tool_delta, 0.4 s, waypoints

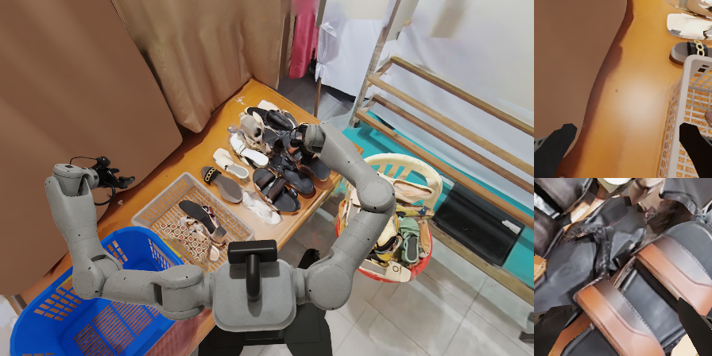R 128 1139 713, -18 93 31, 11 -30 95, 81. L -579 1049 563, 25 81 53, 89 1 -45, 82. Camera 1349, -2 89 46, 100 2 0

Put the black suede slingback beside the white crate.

R367523499497481459501
